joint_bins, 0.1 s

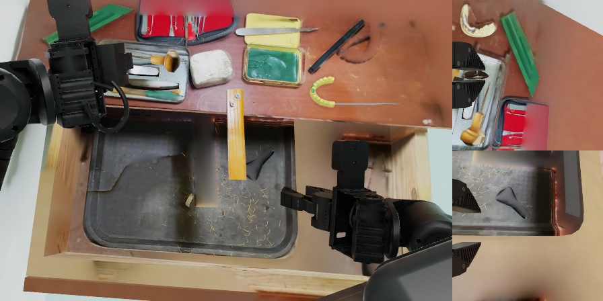R joints 27 -29 44 -124 -72 13 -62, 146 -43 63, 26 19 -95, -29 -92 -26, 42. L joints -45 52 -47 -102 124 63 66, 458 196 229, 27 -7 -96, -23 -97 1, 14. Camera 213 135 1056, 6 -8 -100, -34 -94 5

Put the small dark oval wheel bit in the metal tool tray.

128 128 128 127 128 128 128 99 130 127 128 129 122 128 124 0
